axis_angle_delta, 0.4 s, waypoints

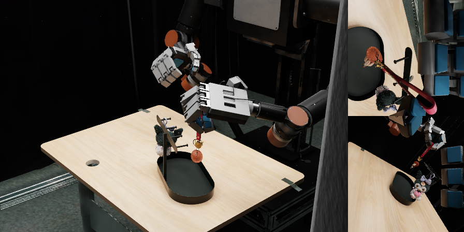R 351 -104 241, 24 85 -47, -96 28 0, 46, tips -101 -61 139, -107 -122 140, -80 -138 137, -52 -151 132. L 645 269 284, 4 -53 -85, 99 -7 9, 0, tips -99 74 130, -85 92 119, -48 86 86, -23 101 75. Camera 1582 1262 917, -59 -69 -42, -76 65 0

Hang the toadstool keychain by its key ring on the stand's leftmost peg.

right position: 0.0 0.0 0.0; rotation: -0.55 -0.39 -0.74 0.1; gripper: 5.0; thumb: 0.0 0.0 0.0; index: 0.0 0.0 0.0; middle: 0.0 0.1 0.0; ring: 0.0 0.1 0.0
left position: 0.5 1.4 -0.3; rotation: -0.86 0.34 0.37 9.9; thumb: -0.1 0.0 0.0; index: 0.0 0.0 0.0; middle: 0.0 0.0 0.0; ring: 0.0 0.0 0.0
